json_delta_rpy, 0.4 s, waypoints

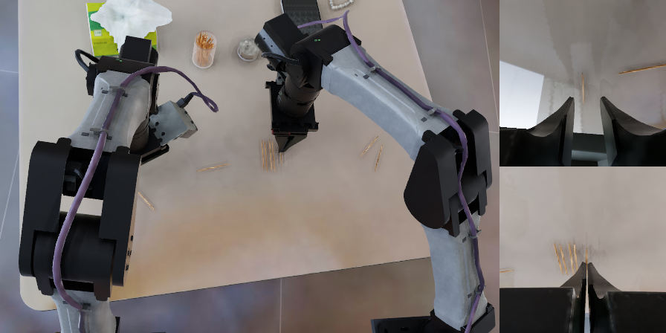R 354 -36 23, 0 -1 -100, -3 -100 1, 1. L 304 263 25, -5 1 -100, -88 -47 4, 28. Camera 0 203 859, 34 -19 -92, -7 -98 18

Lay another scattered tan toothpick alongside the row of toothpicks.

{"right": {"position": {"x": -3.1, "y": 4.9, "z": -3.0}, "rotation": {"roll": 0.2, "pitch": 0.3, "yaw": 1.0}, "grip": 0.00}, "left": {"position": {"x": 1.5, "y": 3.1, "z": -12.5}, "rotation": {"roll": -0.1, "pitch": -2.0, "yaw": 0.1}, "grip": 0.33}}
